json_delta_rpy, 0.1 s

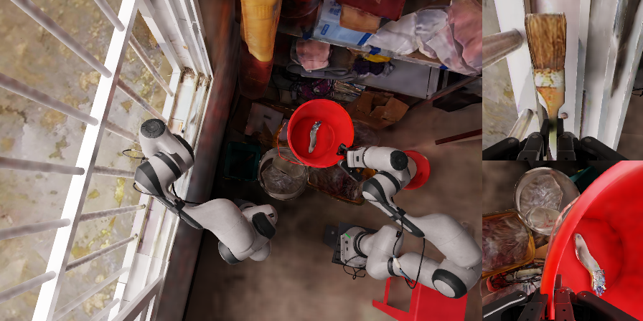R 392 -13 836, 12 30 -94, 42 85 33, 5. L 132 705 1042, -33 12 -94, -2 -99 -12, 13. Camera 138 382 2176, 9 3 -100, 22 -98 -1

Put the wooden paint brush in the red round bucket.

{"right": {"grip": 0.00}, "left": {"grip": 0.00}}
